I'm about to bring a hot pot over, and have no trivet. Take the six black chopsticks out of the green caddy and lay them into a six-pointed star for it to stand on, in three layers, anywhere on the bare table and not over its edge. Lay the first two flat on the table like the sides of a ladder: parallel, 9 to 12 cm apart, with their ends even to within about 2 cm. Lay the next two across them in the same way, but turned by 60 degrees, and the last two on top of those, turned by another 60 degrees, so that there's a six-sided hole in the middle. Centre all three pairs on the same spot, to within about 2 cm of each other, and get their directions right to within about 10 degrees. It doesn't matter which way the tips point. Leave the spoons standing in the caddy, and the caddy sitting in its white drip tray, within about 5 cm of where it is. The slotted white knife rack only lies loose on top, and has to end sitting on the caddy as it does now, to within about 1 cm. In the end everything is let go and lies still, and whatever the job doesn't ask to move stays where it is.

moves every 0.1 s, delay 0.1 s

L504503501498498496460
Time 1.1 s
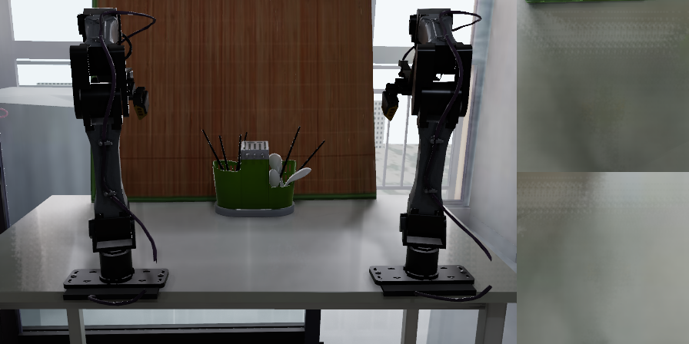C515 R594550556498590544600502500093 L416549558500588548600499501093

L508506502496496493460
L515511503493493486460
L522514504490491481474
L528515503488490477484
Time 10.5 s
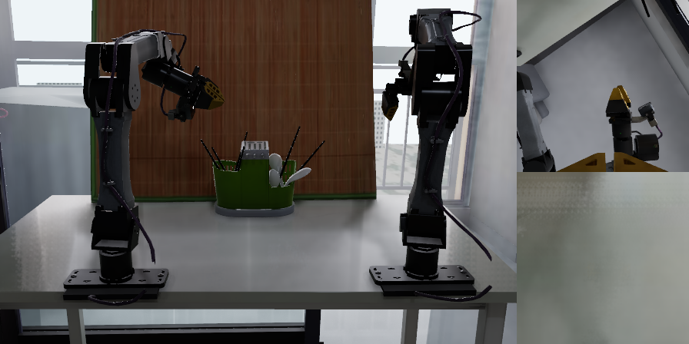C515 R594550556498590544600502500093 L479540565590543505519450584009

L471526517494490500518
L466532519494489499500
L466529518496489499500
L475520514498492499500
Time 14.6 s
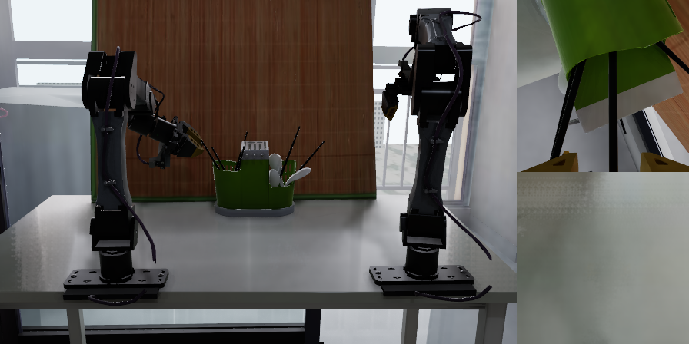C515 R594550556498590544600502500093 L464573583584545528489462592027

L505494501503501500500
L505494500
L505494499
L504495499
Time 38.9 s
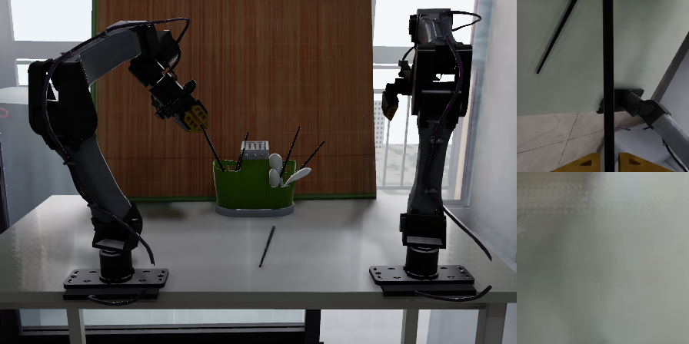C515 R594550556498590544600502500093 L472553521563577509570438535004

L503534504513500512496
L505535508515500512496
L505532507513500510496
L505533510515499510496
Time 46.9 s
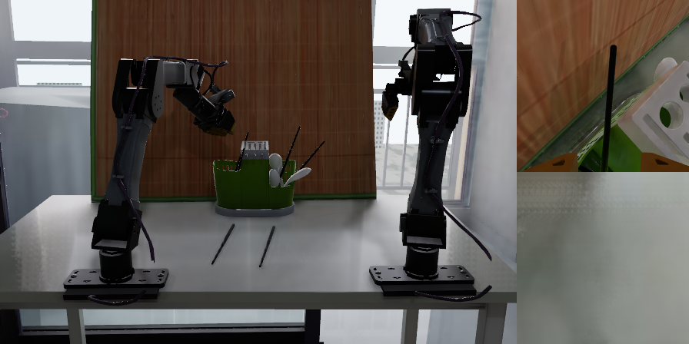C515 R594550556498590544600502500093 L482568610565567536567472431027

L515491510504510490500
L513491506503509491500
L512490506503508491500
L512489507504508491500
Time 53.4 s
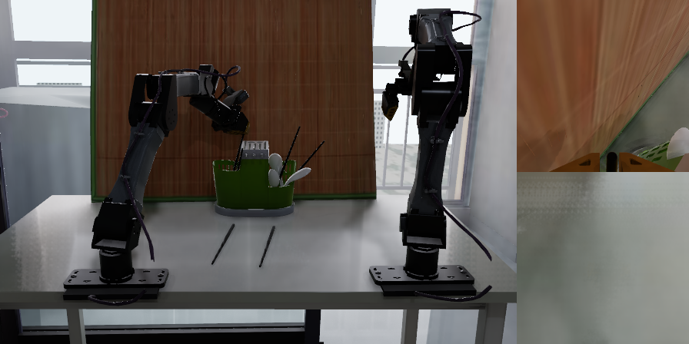C515 R594550556498590544600502500093 L493568624568559543567473431005

L492439509509480502495
L489431510512479499495
L486430510513479497495
L481435508512480494495
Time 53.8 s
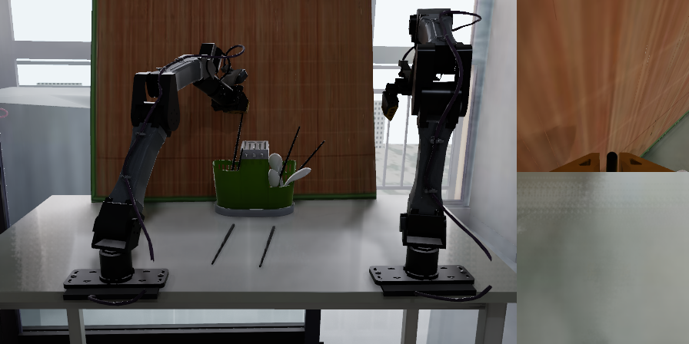C515 R594550556498590544600502500093 L491550629559553561579481441005

L476431507513481492495
L471429504513481489495
L465420501515481487495
L472432498513486489495
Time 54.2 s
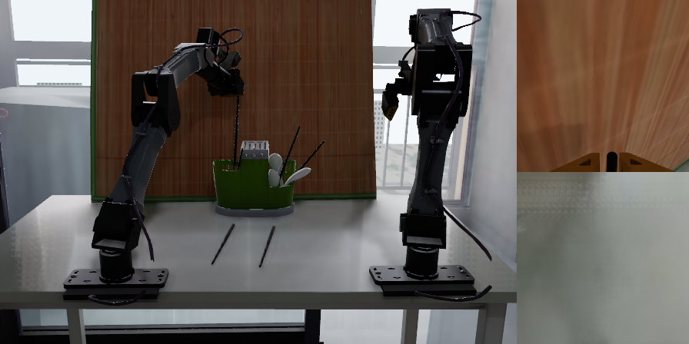C515 R594550556498590544600502500093 L487540632551546572586479453005

L477439496512490492495
L484446494512493494495
L489454492510495495495
L491465493508496496495
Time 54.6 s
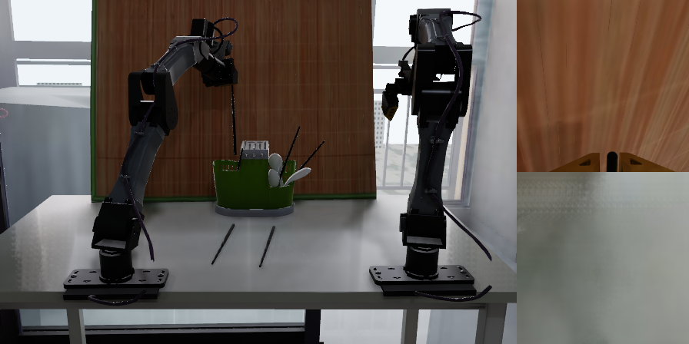C515 R594550556498590544600502500093 L483533633548541577588477457005

L492466493508497497495
L493468493508498497495
L494475496506498498495
L496488499503499499495
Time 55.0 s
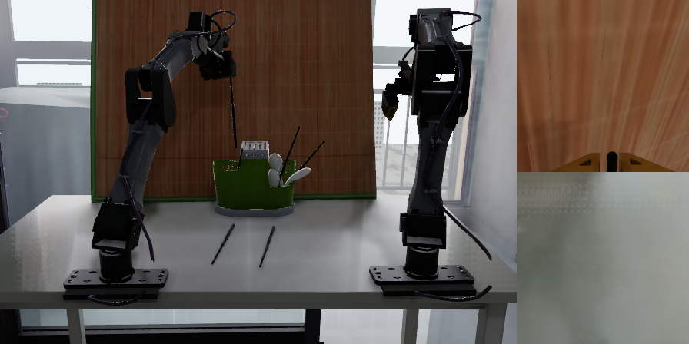C515 R594550556498590544600502500093 L482524630548534581588477458005

L498501502
L499506503
L501506502
L501506502
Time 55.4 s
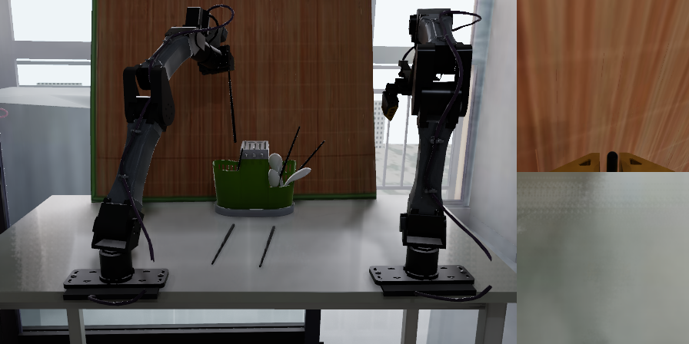C515 R594550556498590544600502500093 L481523631547533582588478458005

L501506502
L501506502
L501506502
L501506502
L501505502
L501505502
L493498497498498499495
L484491493498495497495
L478486480493491494495
L476482466489488491495
L481479461490490492495
L489481454488489491495
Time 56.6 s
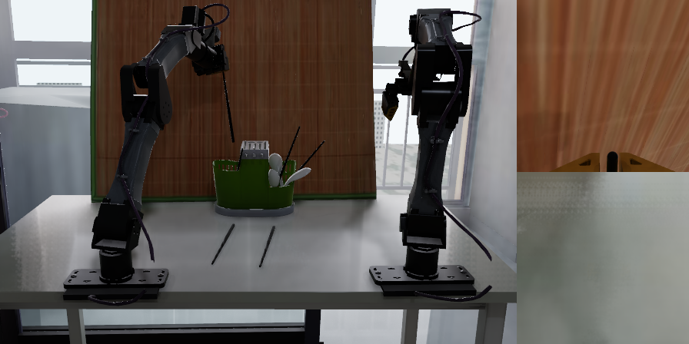C515 R594550556498590544600502500093 L475521627542537583590470468005

L496491451485488490495
L504510450479487489495
L512522448476487489495
L511518460481491493495
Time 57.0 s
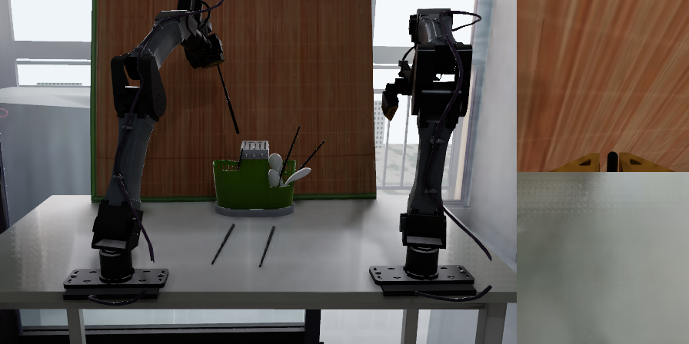C515 R594550556498590544600502500093 L475520616536544582589457484005

L507520461482490494495
L503523460482489495495
L502520461484490496495
L503520458484491496495
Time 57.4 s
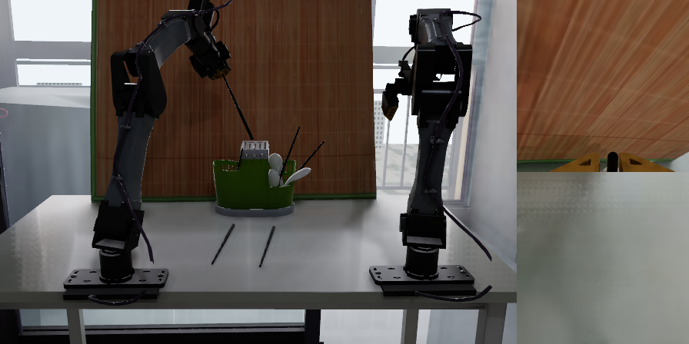C515 R594550556498590544600502500093 L478528607532556576587451500005

L500522458484490497495
L497525459484491498495
L497528459483491499495
L495531458483491499495
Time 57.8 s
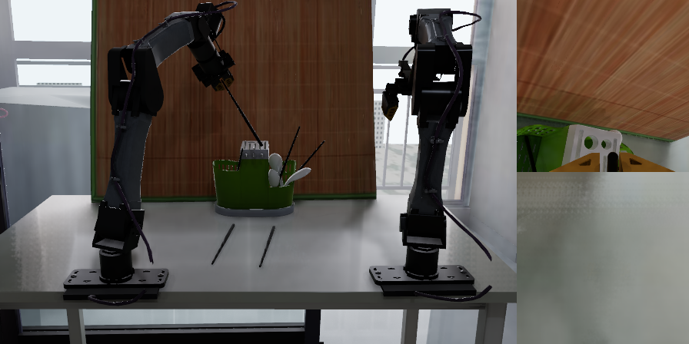C515 R594550556498590544600502500093 L479536599528566570585449513005

L495532458483491500495
L493534456483492501495
L493532457483492501495
L491534456483492501495
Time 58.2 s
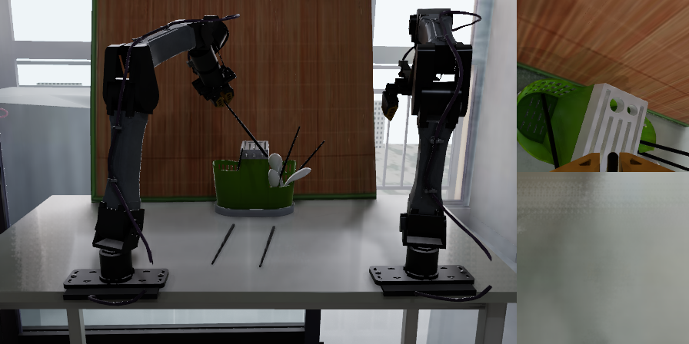C515 R594550556498590544600502500093 L478547590524576560583452528005

L493522465487494501495
L492524464487494502495
L491526463487494502495
L490534457484493503495
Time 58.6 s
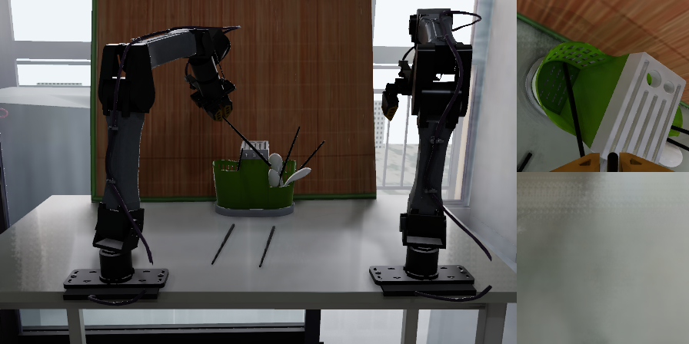C515 R594550556498590544600502500093 L477556584520583552581456539005

L492524464487495503495
L492524464487495502495
L490527462487495502495
L489534457484494503495
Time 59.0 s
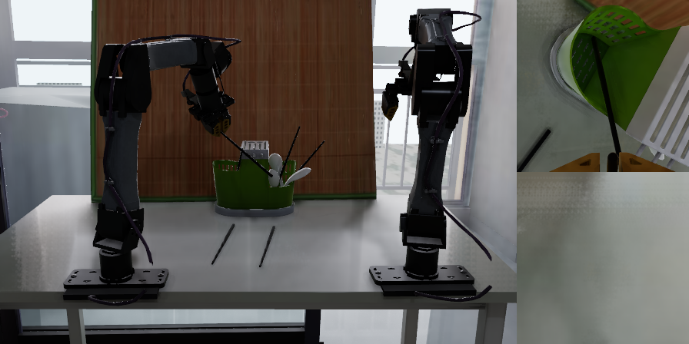C515 R594550556498590544600502500093 L474566577516589543579462548005

L493523465488496502495
L494523465488496501495
L493526462487496501495
L492532457485495501495
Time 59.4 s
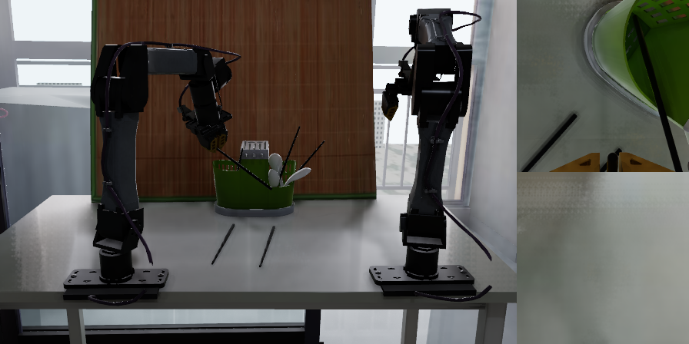C515 R594550556498590544600502500093 L472575570512593534576469557005

L496522466488497500495
L497523466488497499495
L496525465488496499495
L494533459486495500495
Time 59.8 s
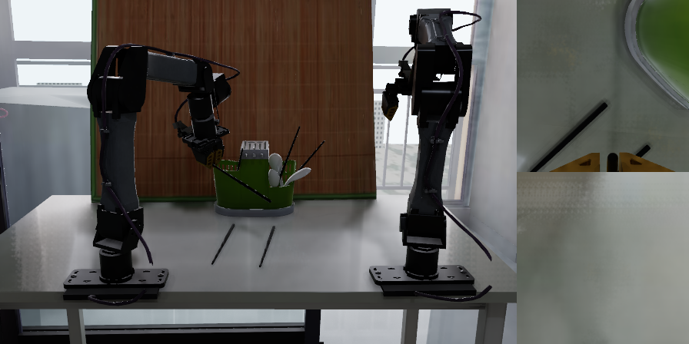C515 R594550556498590544600502500093 L470583564509596526574476563005

L496523466489497500495
L497522468489497499495
L497523467489496499495
L495531461486495499495
